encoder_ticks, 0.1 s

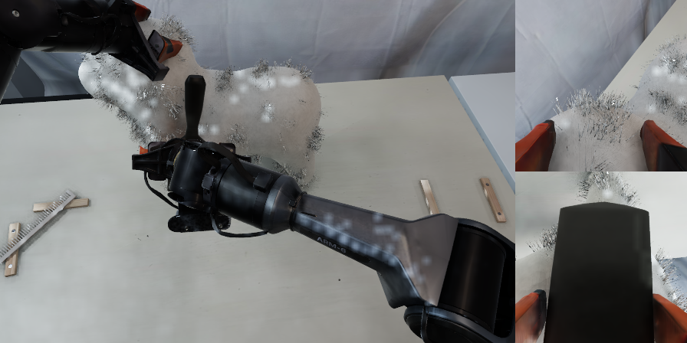R joints 55 109 -95 -35 54 -106, 361 42 215, 66 11 -74, 2 99 16, 68. L joints -9 109 -117 -27 52 51, 478 66 369, 64 -55 -54, -76 -58 -30, 59. Camera 1 0 701, 55 -11 -83, -14 -99 3
2675,3289,967,1650,2659,840,68,1946,3286,720,1744,2644,2625,59

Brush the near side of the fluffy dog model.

2648,3224,1058,1586,2655,784,28,1946,3292,724,1747,2656,2617,60
